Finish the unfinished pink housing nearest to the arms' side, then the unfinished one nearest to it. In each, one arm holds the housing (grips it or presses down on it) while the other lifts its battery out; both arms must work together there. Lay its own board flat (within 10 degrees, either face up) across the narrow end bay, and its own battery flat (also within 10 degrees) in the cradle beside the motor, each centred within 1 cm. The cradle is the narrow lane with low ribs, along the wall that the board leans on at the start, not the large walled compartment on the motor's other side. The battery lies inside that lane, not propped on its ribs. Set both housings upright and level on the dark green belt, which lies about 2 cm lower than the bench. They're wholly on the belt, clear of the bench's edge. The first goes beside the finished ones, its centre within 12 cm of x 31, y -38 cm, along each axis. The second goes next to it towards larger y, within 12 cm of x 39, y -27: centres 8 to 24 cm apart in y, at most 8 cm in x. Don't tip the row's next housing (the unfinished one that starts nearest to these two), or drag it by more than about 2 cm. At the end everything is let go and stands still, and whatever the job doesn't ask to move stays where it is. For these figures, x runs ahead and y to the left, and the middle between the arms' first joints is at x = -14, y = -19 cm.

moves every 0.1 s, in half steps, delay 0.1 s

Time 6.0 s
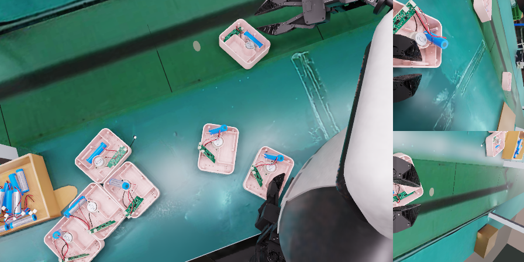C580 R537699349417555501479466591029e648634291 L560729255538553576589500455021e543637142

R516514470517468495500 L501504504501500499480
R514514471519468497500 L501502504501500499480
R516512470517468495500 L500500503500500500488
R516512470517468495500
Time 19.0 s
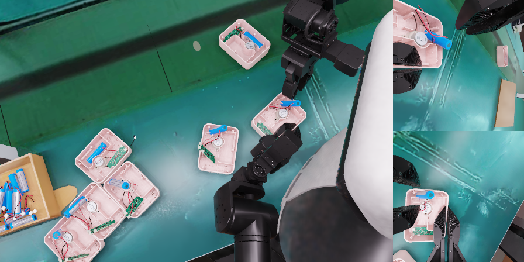C580 R564713307516594469433487427031e620613347 L567730289562553558568500427002e525657173

R508546482
R508538485
R505524490
R503514492
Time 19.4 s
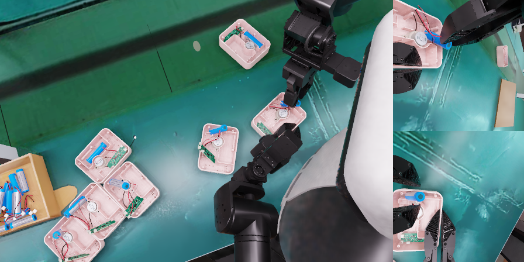C580 R566721304516594469433487427031e619617346 L567730289562553558568500427002e525657173

R500506497500500500479
R500502497500500500479
R499502499500500500484
R500502500500500500493
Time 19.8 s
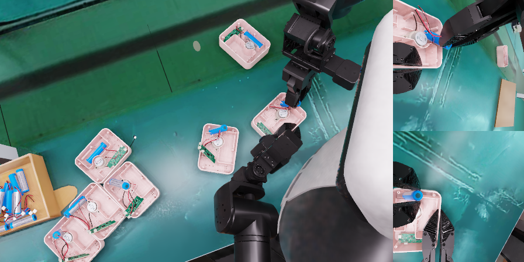C580 R566722303516593468433487427018e620617345 L567730289562553558568500427002e525657173

R500502500500500500493
R500502500500500500493
R506480497
R510460496
R509442495500496503490
R506436495501494504490
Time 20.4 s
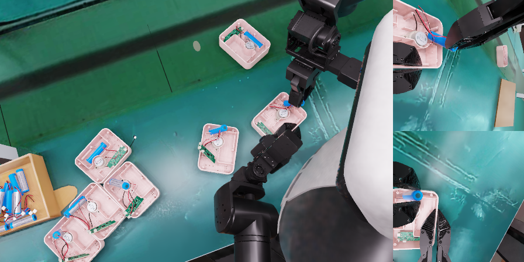C580 R568717302517593468433487427018e621614346 L567729289562553558568500427002e525657173

R496460498501482510490
R487488501503472516490
R483498502503468519490
R482498498502468517490
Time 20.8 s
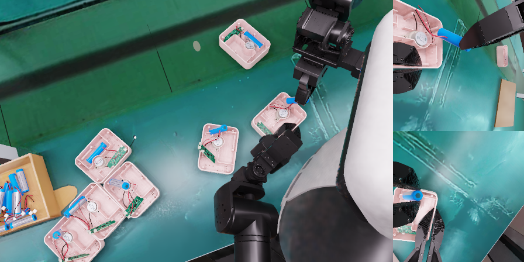C580 R568711303514595473446484417018e623610347 L567730289562553558568500427002e525657173

R482498501503468519490
R482498498503468519490
R483498499502468517490
R482498501502466517490
